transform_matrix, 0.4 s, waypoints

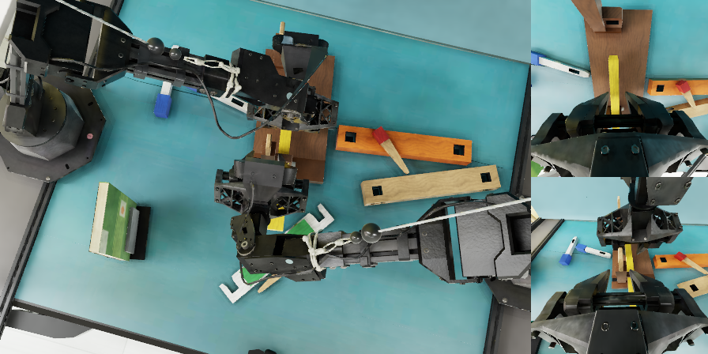R 28 42 112, 86 14 -50, 15 -99 -2, 41. L 124 20 76, 22 2 -98, 14 -99 1, 33. Camera -206 -21 979, 23 6 -97, 26 -97 0
right matrix: 0.497 0.148 0.855 0.028 0.057 -0.989 0.138 0.042 0.866 -0.020 -0.500 0.112; gripper: 0.041
left matrix: 0.965 0.141 0.219 0.124 0.140 -0.990 0.020 0.020 0.220 0.011 -0.975 0.076; gripper: 0.033

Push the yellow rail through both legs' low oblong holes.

right matrix: 0.495 0.148 0.856 0.042 0.065 -0.989 0.133 0.042 0.867 -0.010 -0.499 0.099; gripper: 0.042
left matrix: 0.965 0.144 0.218 0.128 0.139 -0.989 0.039 0.027 0.222 -0.007 -0.975 0.056
